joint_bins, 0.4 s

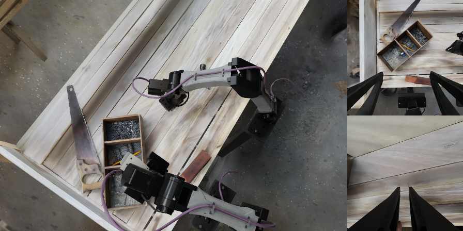R joints 26 121 90 -54 -2 41, 371 -40 55, 5 6 -100, -25 -97 -7, 17. L joints 12 74 90 -78 6 11, 277 270 314, 48 -1 -88, -1 -100 0, 90. Camera 162 256 1169, 15 -22 -96, -84 -55 0

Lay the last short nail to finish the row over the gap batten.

132 132 124 130 129 111 50 128 128 128 128 128 128 255
